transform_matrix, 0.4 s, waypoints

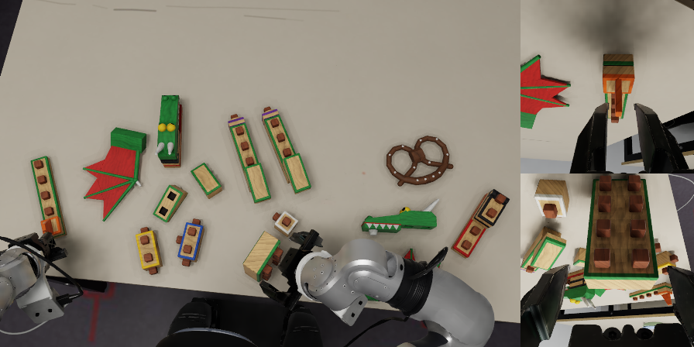R 206 -50 133, 23 43 -87, -88 47 0, 77. L 212 349 76, 46 19 -87, -40 91 -1, 20. Camera 99 -30 919, 30 3 -95, 9 -100 0
right matrix: -0.411 -0.881 0.234 0.206 -0.769 0.473 0.430 -0.050 -0.490 -0.003 -0.872 0.133; gripper: 0.077
left matrix: -0.792 -0.405 0.457 0.212 -0.355 0.914 0.194 0.349 -0.496 -0.009 -0.868 0.076; gripper: 0.020

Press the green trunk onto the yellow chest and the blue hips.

right matrix: -0.424 -0.877 0.228 0.214 -0.760 0.481 0.437 -0.025 -0.492 0.012 -0.870 0.102
left matrix: -0.792 -0.405 0.457 0.212 -0.356 0.914 0.193 0.349 -0.497 -0.010 -0.868 0.076
